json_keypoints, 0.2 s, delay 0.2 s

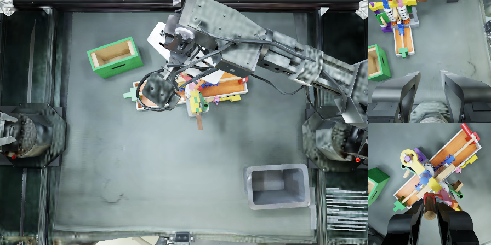R 156 -11 221, 1 3 -100, -54 -84 -3, 16. L 8 309 319, 0 -69 -73, -100 1 0, 26. Camera -5 -7 717, 7 1 -100, 1 -100 0
{"right": {"points": [155.4, -14.5, 340.6, 165.9, 3.5, 221.1, 146.5, -26.3, 220.2]}, "left": {"points": [8.5, 391.1, 406.7, -14.8, 309.0, 319.3, 31.2, 308.7, 319.4]}}

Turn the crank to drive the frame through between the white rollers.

{"right": {"points": [161.0, -27.4, 328.0, 174.0, -17.7, 208.1, 149.2, -36.9, 208.0]}, "left": {"points": [8.6, 391.0, 406.8, -14.8, 309.1, 319.3, 31.2, 308.8, 319.4]}}
